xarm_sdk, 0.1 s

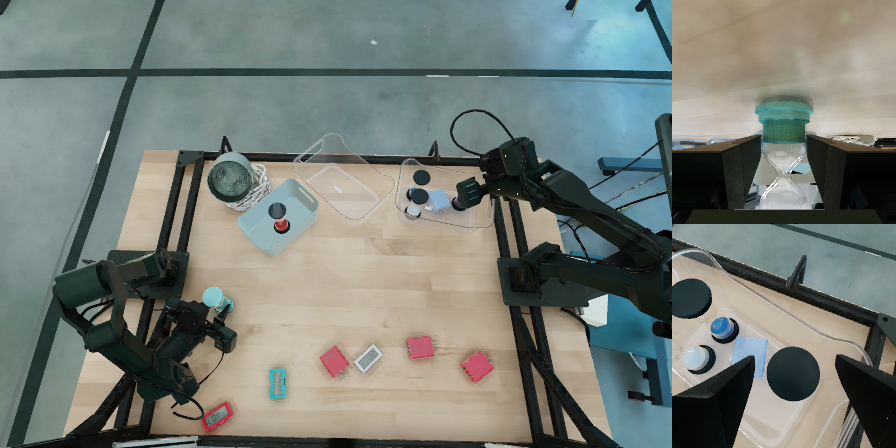R 226 -333 136, 56 26 -78, 42 -91 -1, 60. L -78 304 32, 77 -39 -51, 45 89 -1, 35. Camera -264 23 935, 41 0 -91, 2 -100 1
right.set_servo_cartesian([226.0, -333.4, 135.8, -179.6, -38.4, 24.3])
right.set_gripper_position(642)
left.set_servo_cartesian([-78.0, 304.1, 32.3, -179.0, 59.4, 154.0])
left.set_gripper_position(369)

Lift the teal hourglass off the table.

right.set_servo_cartesian([225.9, -333.3, 135.7, -179.6, -38.4, 24.4])
right.set_gripper_position(657)
left.set_servo_cartesian([-77.0, 304.2, 47.6, -179.3, 59.5, 153.7])
left.set_gripper_position(0)
